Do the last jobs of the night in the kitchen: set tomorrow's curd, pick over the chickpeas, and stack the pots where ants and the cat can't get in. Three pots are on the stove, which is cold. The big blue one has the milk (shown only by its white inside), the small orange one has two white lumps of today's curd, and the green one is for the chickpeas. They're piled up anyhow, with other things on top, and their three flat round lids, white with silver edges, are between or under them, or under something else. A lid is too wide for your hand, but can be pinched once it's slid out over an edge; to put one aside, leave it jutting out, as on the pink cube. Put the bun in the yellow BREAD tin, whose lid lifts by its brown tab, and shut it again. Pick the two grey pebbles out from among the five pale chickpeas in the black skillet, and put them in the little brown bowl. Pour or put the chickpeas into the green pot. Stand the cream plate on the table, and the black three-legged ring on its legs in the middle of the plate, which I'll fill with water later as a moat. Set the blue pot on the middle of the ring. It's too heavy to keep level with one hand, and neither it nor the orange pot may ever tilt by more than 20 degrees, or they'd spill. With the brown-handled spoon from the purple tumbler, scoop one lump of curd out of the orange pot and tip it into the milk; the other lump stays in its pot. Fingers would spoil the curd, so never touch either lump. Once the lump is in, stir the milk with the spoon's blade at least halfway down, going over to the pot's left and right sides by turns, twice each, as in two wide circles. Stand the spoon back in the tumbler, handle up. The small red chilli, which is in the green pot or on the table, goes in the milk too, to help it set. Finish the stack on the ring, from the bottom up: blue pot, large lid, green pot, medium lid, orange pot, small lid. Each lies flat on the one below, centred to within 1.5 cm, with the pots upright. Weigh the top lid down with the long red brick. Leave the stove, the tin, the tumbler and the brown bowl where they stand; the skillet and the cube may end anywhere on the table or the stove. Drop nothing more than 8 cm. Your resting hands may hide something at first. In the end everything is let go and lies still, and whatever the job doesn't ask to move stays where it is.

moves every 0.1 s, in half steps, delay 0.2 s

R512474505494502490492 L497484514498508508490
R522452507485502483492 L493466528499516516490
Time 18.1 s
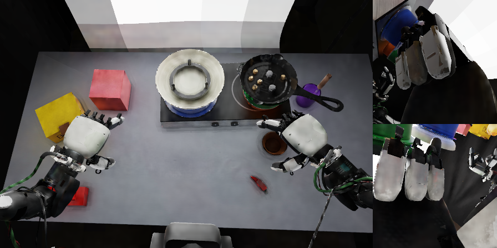C569 R549688307415552492530536412097 L442685311550584521528461588095

R542420508485506473487 L472442541499518526481
R558408503486510467490 L448430545500514534486
R566416495488516467485 L431436529498508536480
R568430491490518468488 L425448514494502536486
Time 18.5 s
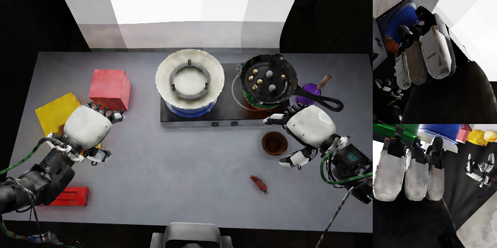C569 R555677307423563488532521408085 L440678315540591512544470585077

R551452487493514478493 L438464505495500528492
R554464489497518478489 L440474493493496526481
R561472487495522474490 L435486479487494531482
R544480490495516482493 L449488484493494524488
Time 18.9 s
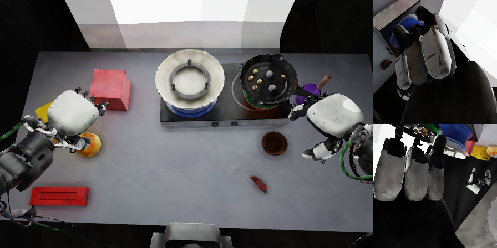C569 R566667306434575493524511404072 L429671316522597505549484585059

R554484499499520480488 L457498480493492526481
R566490505499526474490 L460510468487490531483
R540494502497518486493 L473506477491494520489
R537496512497518488488 L483510481493494520480
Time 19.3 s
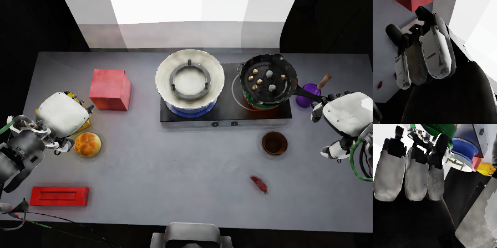C569 R577663306447585500511507401058 L420672311502600498546501589035

R549500526497524480489 L479516481493492528483
R531498523499518486493 L491512484495494518489
R530498537501516480493 L494514490499496522483
R532496550499524478494 L490522492499494530485
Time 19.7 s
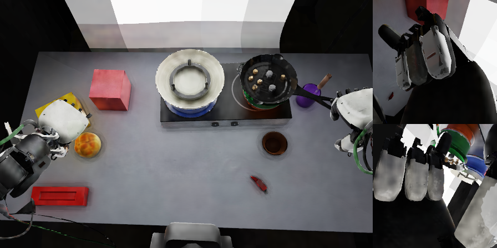C569 R585663308454589505499505400048 L416674307491599493541510591017

R520496541499516484500 L490516496501498526494
R504492548497516486500 L492520498503498526500
R501488562497522482500 L486528501507492530500
R497488554497516484500 L488522503505498526500
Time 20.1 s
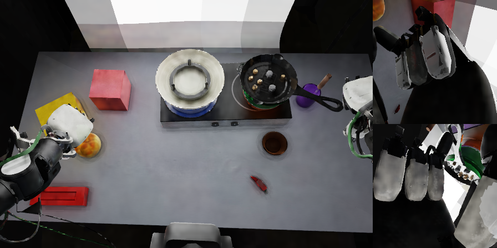C569 R591662316467594509486505401043 L414677306477597492534516593000

R473490555495514484500 L488528505507500526500
R461490562493520482500 L476538507513494527500
R465490554495514482500 L478532503511498523500
R442500545493508486500 L476536501513502517500
